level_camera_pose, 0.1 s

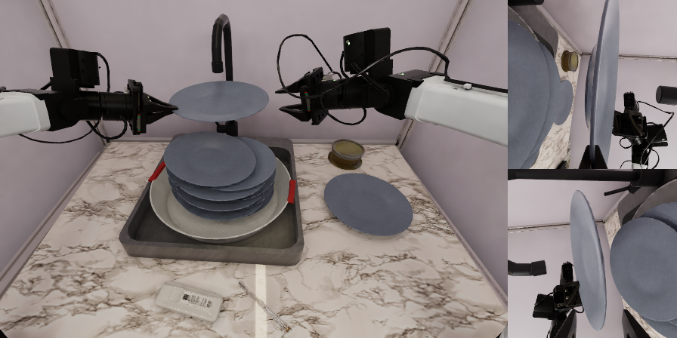R 69 242 533, -79 33 52, 28 94 -18, 37. L -183 269 535, 85 26 46, 21 -97 14, 3. Camera 563, 1 64 77, 100 -2 0
R517560383421533552528594482037 L454567384585526546521403514003

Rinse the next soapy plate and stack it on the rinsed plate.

R517560383421533552528594482038 L454568384585526546521403514000
